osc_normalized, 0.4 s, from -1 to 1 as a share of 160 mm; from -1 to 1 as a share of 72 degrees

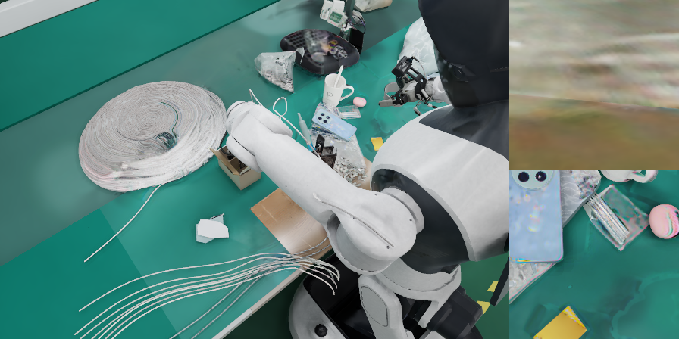R 363 -356 204, 81 19 -56, 26 -96 5, 120. L 531 156 63, 16 0 -99, -99 0 -16, 37. Camera -81 568 1106, 44 -34 -83, -62 -78 0

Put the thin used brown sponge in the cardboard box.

[0.000, 0.000, 0.000, 0.000, 0.000, 0.000, -1.00, 0.017, 0.001, -0.095, 0.000, 0.000, 0.000, 1.00]
